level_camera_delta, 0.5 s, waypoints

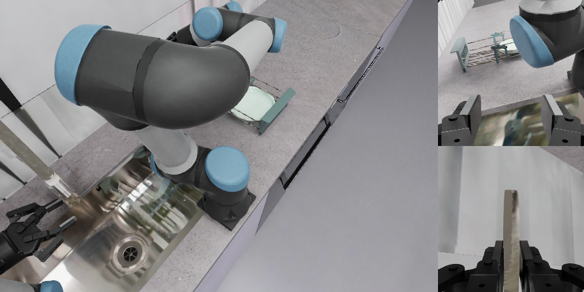R -203 573 749, -87 50 3, -1 5 -100, 11. L -371 629 247, 64 21 74, 70 22 -68, 45. Camera 856, 0 82 57, 100 0 0

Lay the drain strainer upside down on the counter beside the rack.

R636546632552501494489 L500500500500500500501
